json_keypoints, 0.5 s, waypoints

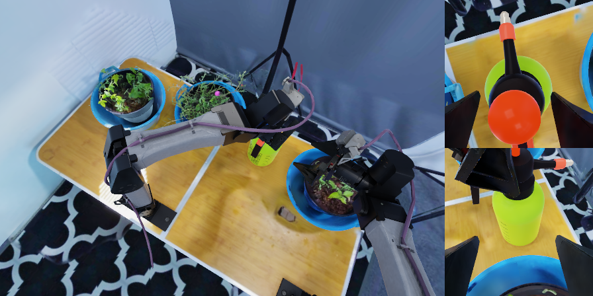R 356 -81 225, 26 94 -20, 96 -27 -2, 87. L 389 45 214, 71 -23 -66, -31 -95 0, 82. Camera 31 16 806, 35 20 -92, 49 -87 0
{"right": {"points": [325.0, -194.5, 249.2, 304.9, -66.7, 226.6, 407.7, -95.6, 223.9]}, "left": {"points": [303.7, 72.6, 293.3, 373.0, -3.8, 213.5, 405.0, 93.2, 213.8]}}

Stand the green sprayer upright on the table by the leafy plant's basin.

{"right": {"points": [320.5, -209.7, 274.7, 305.2, -80.9, 254.0, 406.7, -113.4, 251.3]}, "left": {"points": [304.7, 75.1, 297.9, 371.1, -4.6, 218.8, 407.8, 90.8, 219.5]}}
